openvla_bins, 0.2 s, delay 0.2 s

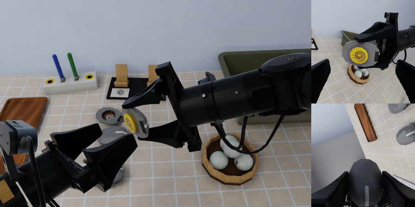R -26 24 412, -89 23 39, 38 85 36, 54. L -68 49 378, 73 -44 52, 61 7 -79, 97. Camera 525, -2 -70 -71

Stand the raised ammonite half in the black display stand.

128 128 129 128 129 128 98 128 128 128 127 128 128 250
